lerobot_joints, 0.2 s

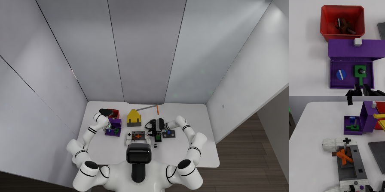R joints 44 94 -124 -43 -69 -62 85, 374 -86 83, 4 66 -75, 100 -5 1, 25. L joints -38 -95 101 85 137 93 -204, 398 236 121, 22 -3 -98, -12 -99 0, 10. Camera -121 -16 1337, 57 -2 -82, -1 -100 1
{"right_j1.pos": 43.8, "right_j2.pos": 94.1, "right_j3.pos": -124.3, "right_j4.pos": -42.9, "right_j5.pos": -68.8, "right_j6.pos": -61.7, "right_j7.pos": 85.5, "right_grip.pos": 40, "left_j1.pos": -37.6, "left_j2.pos": -94.6, "left_j3.pos": 101.2, "left_j4.pos": 85.1, "left_j5.pos": 137.3, "left_j6.pos": 93.1, "left_j7.pos": -204.2, "left_grip.pos": 16}

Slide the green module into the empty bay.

{"right_j1.pos": 43.8, "right_j2.pos": 94.1, "right_j3.pos": -124.3, "right_j4.pos": -42.9, "right_j5.pos": -68.8, "right_j6.pos": -61.7, "right_j7.pos": 85.5, "right_grip.pos": 40, "left_j1.pos": -34.7, "left_j2.pos": -94.7, "left_j3.pos": 102.3, "left_j4.pos": 88.3, "left_j5.pos": 137.3, "left_j6.pos": 95.0, "left_j7.pos": -205.3, "left_grip.pos": 29}
